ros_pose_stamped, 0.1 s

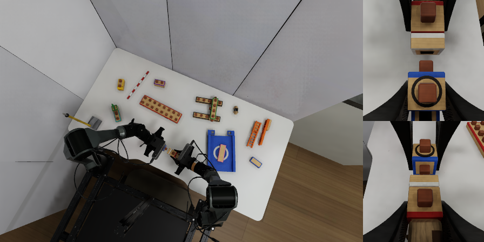R 197 -33 76, 8 85 -52, 100 -9 0, 31. L 206 47 74, -5 -49 -87, -100 9 0, 31. Camera 153 -96 1151, 20 10 -97, 42 -91 0
right_pose: {position: {x: 0.1965, y: -0.0332, z: 0.0756}, orientation: {x: -0.645, y: -0.587, z: -0.362, w: 0.330}}
right_gripper: {position: 0.0311}
left_pose: {position: {x: 0.2056, y: 0.0474, z: 0.0737}, orientation: {x: 0.650, y: -0.715, z: 0.172, w: 0.189}}
left_gripper: {position: 0.0309}

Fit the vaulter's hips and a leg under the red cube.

right_gripper: {position: 0.0000}
left_pose: {position: {x: 0.2051, y: 0.0453, z: 0.0729}, orientation: {x: 0.653, y: -0.711, z: 0.176, w: 0.192}}
left_gripper: {position: 0.0000}
